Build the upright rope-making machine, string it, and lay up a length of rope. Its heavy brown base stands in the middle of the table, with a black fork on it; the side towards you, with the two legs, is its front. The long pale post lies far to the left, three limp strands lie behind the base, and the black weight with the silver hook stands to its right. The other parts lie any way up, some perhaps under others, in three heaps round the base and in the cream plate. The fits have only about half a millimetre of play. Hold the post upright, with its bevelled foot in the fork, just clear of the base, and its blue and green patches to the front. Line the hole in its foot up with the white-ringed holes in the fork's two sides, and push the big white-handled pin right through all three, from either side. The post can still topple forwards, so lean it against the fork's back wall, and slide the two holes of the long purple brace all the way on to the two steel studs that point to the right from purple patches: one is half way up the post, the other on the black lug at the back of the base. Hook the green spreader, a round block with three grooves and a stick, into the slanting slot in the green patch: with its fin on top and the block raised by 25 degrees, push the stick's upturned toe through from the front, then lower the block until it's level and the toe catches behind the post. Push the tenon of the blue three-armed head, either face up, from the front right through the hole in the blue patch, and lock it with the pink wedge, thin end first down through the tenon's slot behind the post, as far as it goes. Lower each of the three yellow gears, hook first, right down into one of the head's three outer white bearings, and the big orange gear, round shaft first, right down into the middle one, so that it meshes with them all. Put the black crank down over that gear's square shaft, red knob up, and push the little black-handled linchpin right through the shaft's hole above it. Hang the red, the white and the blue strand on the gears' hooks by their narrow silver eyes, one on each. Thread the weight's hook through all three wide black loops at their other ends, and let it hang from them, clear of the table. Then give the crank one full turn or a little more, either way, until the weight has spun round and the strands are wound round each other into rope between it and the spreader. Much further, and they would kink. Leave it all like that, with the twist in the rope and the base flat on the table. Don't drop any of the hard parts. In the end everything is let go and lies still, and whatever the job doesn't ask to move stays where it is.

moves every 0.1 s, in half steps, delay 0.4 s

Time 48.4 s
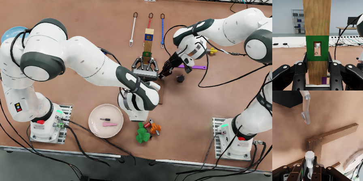C567 R538779389442573464491450414017e616636354 L515722396514497599599500486037e428635341

R486500501 L502490498
R486500501 L502488498502498500490
R486500501 L502486498
R486500501 L502484498
R484500501 L502482498
R484500501 L502480498
R484500501 L502480498
R484500501 L502478498
R482500501 L502478498
R482500501 L502478498
R482500501 L502478498
R482500501 L502478498
R482500501 L502478498
R482500501 L502478498
R482500501 L502478498
R482500501 L502478498
R484500499 L502480498
R492502499 L500486498
L498486498
L498486498
L498486498
R498502498 L500486500
R494502498 L500486500
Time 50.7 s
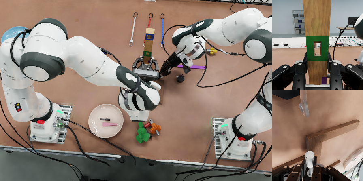C567 R536779390441572464490449414017e615636354 L516721396513496599599501487037e428635341

R488502499 L500486500
R482502499 L500486500
R482502499 L500486502
R476502500 L500486502
R470502500 L500486502
R468502500 L500486502
R464502502 L500486500
R460502503 L502486500
R462500502 L502488500
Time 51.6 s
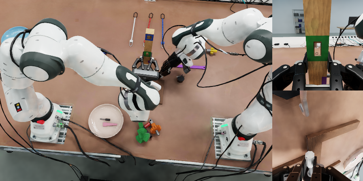C567 R535779390441572464490450414017e615637354 L516721395512497599599501488037e428635341

R458500503 L504488500
R456500503 L504488500
R462500502 L504488498
R460500503 L504488498
R460500503 L506488498
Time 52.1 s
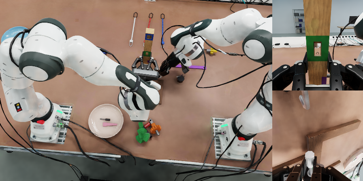C567 R533779390440572464491450414017e615637354 L515721396512497599599501488037e428634341

R462500502 L506488498
R462500502 L506488500
R460500503 L506488498
R462500502 L506488498
R460500503 L506488498
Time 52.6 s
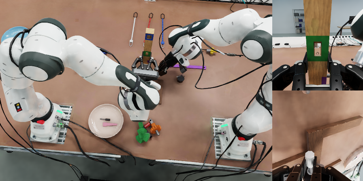C567 R530779390440572464492450414017e614638355 L515721396512497599599501488037e428634341

R460500503 L506488498
R456502505 L506488498
R454502505 L508488497
R452502505 L508488497
R450502505 L510490497
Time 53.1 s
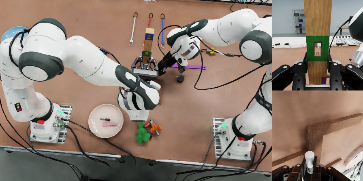C567 R528779391440572464491450414017e613639355 L515721396512497599599501488037e428634341

R454502503 L512490497
R458502503 L512492497
R462502502 L514492495
R464502502 L514492495
R464502502 L514492495
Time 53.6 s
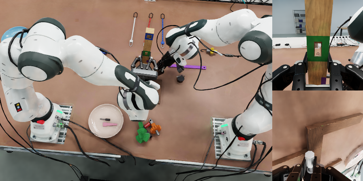C567 R526779391440572464491450414017e612639355 L514720396512497599599501488037e427634341

R464502502 L514492495
R464502502 L514492495
R466502502 L514492495
R470502502 L514492495
R474502502 L514492495
R480502499 L514492495
R484504499 L514492495
R488504499 L514492495
R494504498 L514492495
R498504498500502496490 L514492495
R502504498 L514494495
R502504498 L514492495
R502504498 L514492495
R502504498 L514492495
R502504498 L514494495
R502504498 L514492495
R502504498 L514492495
R502504498 L514492495
R502504498 L514494495
R502504498 L514496495
R502504498 L514498495
R502504498 L514502495
R502504498 L514504495
R502504498 L514508495
R502504498 L514510495
R502504498 L514512495
R502504498 L514514495
R502504498 L514516495
R502504498 L514518495
R502504498 L514520495
R502504498 L516522495
R502504498 L516524495
R502502498 L516526495
R502502498 L516528495
R502502498 L516528495
R502502498 L516530495
R502502498 L516532495
R504502498 L516532495
R504502498 L518534495
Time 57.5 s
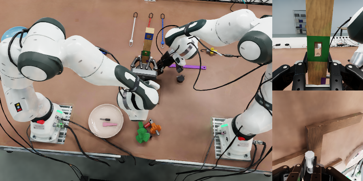C567 R525779391440572464491450414017e612639356 L513720396512496599599501488037e427634341

R504502498 L518536495
R504502498 L518538495
R504502498 L518538495
R504502498 L518536495
R504502498 L518536495
R504502498 L520536495e529528518
R504502498 L520536495e529528518
R504502498 L520536495
R504502498 L520536497
R504502498 L522536497
R498502498 L522536497
R494502498 L522536497
R490502499 L522536497
R484502499 L522536497
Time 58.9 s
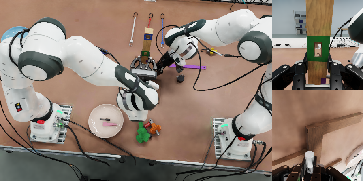C567 R525779391440572465490449414017e611639355 L513720396511496599599500489037e427634341

R480502499 L522536497
R474502500 L522536497
R470502500 L522536497
R466504500 L522536497
R468502500 L522536497
R468502500 L524536496
R470502500 L524536496
R470504500 L524536496
R472504500 L524536496
R472504500 L524536496
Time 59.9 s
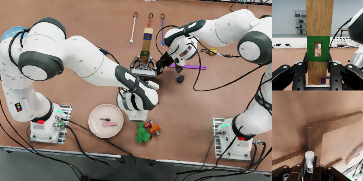C567 R524779391441572465490450414017e611639355 L513721396511496599599499489037e427634341

R474504500 L524536496
R474504500 L524536496
R474504500 L524536496
R476504500 L524536494
R476504500 L522538495
R476504500 L520542497
R476504500 L520544497
R476504500 L518546497
R476504500 L518550497
R476504500 L516552497
R476504500 L516554497
R476504500 L516556497
R476504500 L514558497
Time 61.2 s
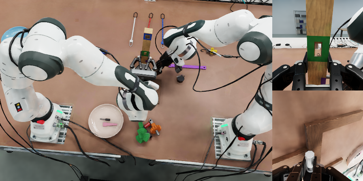C567 R524779391441573465489450414017e611639355 L513721396511495599599499489037e428634341

R478504499 L514560497
R478504499 L514562497498504502490
R478504499 L514564497498504504490
R478502499 L514562497496504504490
R478502499 L514562497496504504490
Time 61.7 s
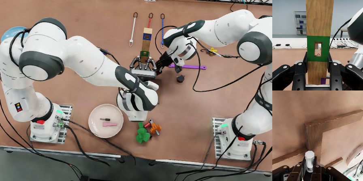C567 R524779391441573465489450414017e611639355 L512721396511495599599499489037e428634341

R478502499 L514564497496504504490
R478502499 L514564497496504504490
R478502499 L514564497496504504490
R478502499 L514564497496504504490
R478502499 L514564497496504504490
R478502499 L514564497496504504490
R478502499 L512566497496504504490
R478502499 L508568497496504504490
R478504499 L504570498496504504490
R478504499 L502572498496504504490
R478504499 L500574498496504504490
R478504499 L496576498496504504490
R478504499 L494576498494504504490
R478504499 L494578498494504504490
R478504499 L492580501494504504490
R478504499 L490580501494504504490
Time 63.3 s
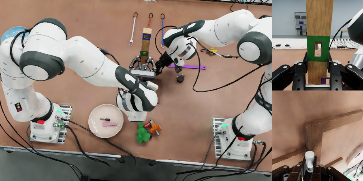C567 R524779391441573465489450414017e611639355 L512721396511493599599498489037e428635341

R478504499 L490580501494502504490
R478504499 L490580501492502507490
R478502499 L492580501492502507490
R478502499 L492580501492502507490e530532528
R478504499 L492580501492502507490
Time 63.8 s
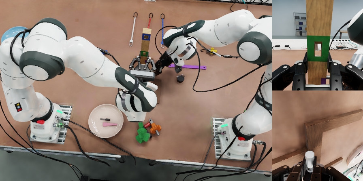C567 R524779391441573465489450414017e611640355 L512721396512492599599498488037e428635341

R478504499 L492580501492502507490
R480504499 L492580501490500507490
R480502499 L492580501488500507490
R480502499 L492580501488500507490
R480502499 L492580501486500507490
R480502499 L492580501486500507490
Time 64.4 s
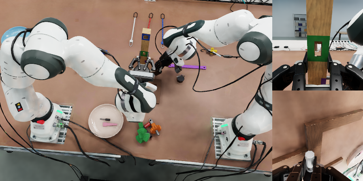C567 R523779391441573465489450414017e611640355 L512721396513490599599498487037e429635342

R480502499 L492580501486500507490
R480502499 L492580501486500507490
R480502499 L492576501486500507490
R480502499 L492572501486500507490
R480502499 L492568501486500507490
R482502499 L492564501486500507490
R482502499 L492562501486500507490
R482502499 L492558501486500507490
R482502499 L492556501486500507490
R482502499 L490552501486500507490
R482502499 L490550501486500507490
R482502499 L490546501486500507490
R482502499 L490544501486500507490
R482502499 L490540501486500507490
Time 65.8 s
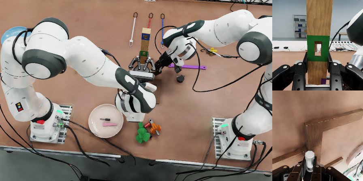C567 R523779391441573465489450414017e610640355 L511721396513490599599498487037e429636343

R482502499 L492540501486500507490
R482502499 L492540501486500507490e497502514
R482502499 L492540501486500507490e499502512
R482502499 L492540499489500509490
R482502499 L494540496489500509490
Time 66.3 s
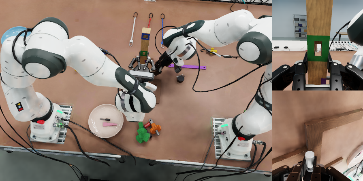C567 R523779391441573465489450414017e610640355 L511721396513490599599497487037e429636343

R482502499 L494540496491502509490
R482502499 L494540496491502509490
R482502499 L494540496491500509490
R482504499 L492540499491500509490
R484504499 L492540499491500509490
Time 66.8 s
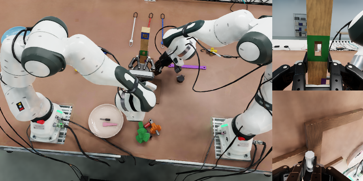C567 R523779391441573465489450414017e610640355 L511721397512491599599497487037e428635344

R484504499 L492534501490500507490
R484504499 L492528505488500507490
R482504499 L494524506488500507490
R482504499 L495518508488500507490
R480504499 L493514508490500505490
R478504499 L493510508492500505490
R476504500 L492506507492500503490
R478504499 L492502507494500502490
R484504497 L492498507494500502490
R486504497 L492496507
R484504497 L492496505
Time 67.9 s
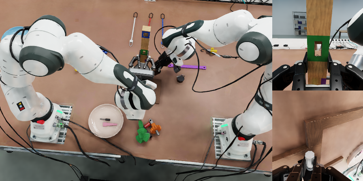C567 R521779391440573466489450414017e610640355 L512721398513494599599497487037e427634344

R482504497 L492496503
R482504499 L492496503
R482504499 L492496503
R482504499 L492496503
R482504499 L492496503
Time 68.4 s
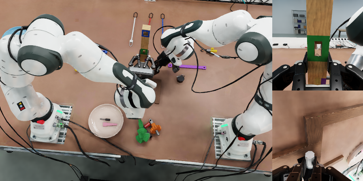C567 R520779391440573466489450414017e609641356 L512721399514495599599497486037e426634345

R482504499 L492494503
R482504499 L494494500
R484504499 L494494500
R484504499 L494494500
R484504499 L494494502
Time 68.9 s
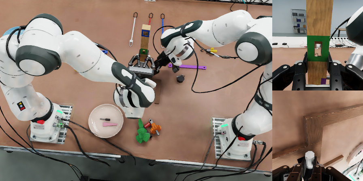C567 R520779391440573466489450414017e609641356 L511721399515497599599497485037e425633344

R484504499 L494494502
R484504499 L496494502
R484504499 L496496500
R484504497 L498496500
R484504497 L498496500
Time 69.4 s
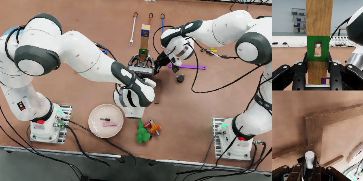C567 R520779391440573466488450414017e609641356 L511721399514497599599497486037e424633344

R484504497 L498496500
R492504499500498500490 L498496500
R500502500 L500496500
R500502500500500500515
R500502500500500500515 L500496500
